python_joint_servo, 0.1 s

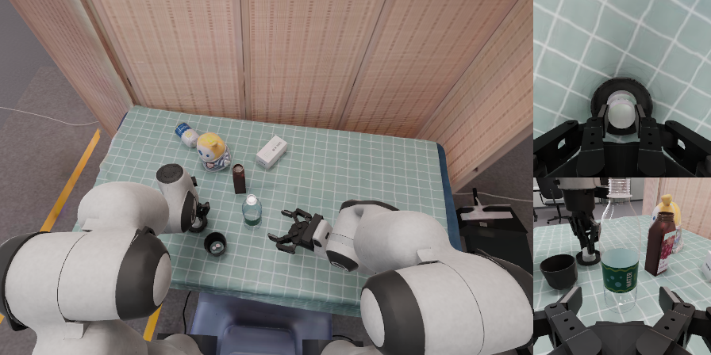R joints 16 4 -8 -161 120 118 149, 398 -39 122, 44 83 -35, 88 -47 0, 85. L joints -11 9 10 -150 -5 159 -59, 433 251 48, 0 0 -100, 32 -95 0, 30. Camera 63 7 1041, 48 -1 -88, 3 -100 2
right.servo_j([0.272, 0.076, -0.132, -2.806, 2.092, 2.060, 2.598])
right.gripper.move(0.085)
left.servo_j([-0.188, 0.164, 0.181, -2.617, -0.096, 2.776, -1.033])
left.gripper.move(0.030)

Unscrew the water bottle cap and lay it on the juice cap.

right.servo_j([0.271, 0.073, -0.133, -2.809, 2.090, 2.058, 2.599])
left.gripper.move(0.007)
